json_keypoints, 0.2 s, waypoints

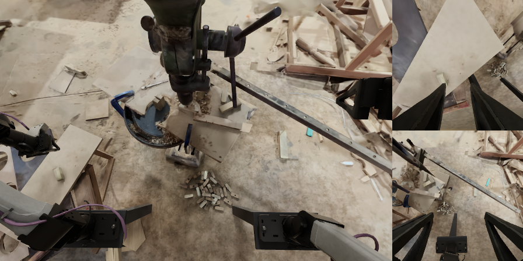R 274 -359 315, 48 -2 -88, -2 -100 1, 90. L 262 605 -109, -3 -8 -100, 33 -94 6, 42. Camera 96 -15 612, 35 0 -94, 1 -100 1
{"right": {"points": [216.0, -356.8, 420.2, 274.6, -303.9, 314.5, 272.5, -413.5, 315.4]}, "left": {"points": [265.5, 614.0, 10.6, 272.8, 575.7, -107.0, 252.1, 634.1, -111.0]}}

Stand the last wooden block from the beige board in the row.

{"right": {"points": [215.9, -356.8, 420.3, 274.6, -303.8, 314.7, 272.5, -413.4, 315.4]}, "left": {"points": [244.8, 643.9, -34.2, 225.5, 597.4, -147.5, 198.2, 653.5, -148.7]}}
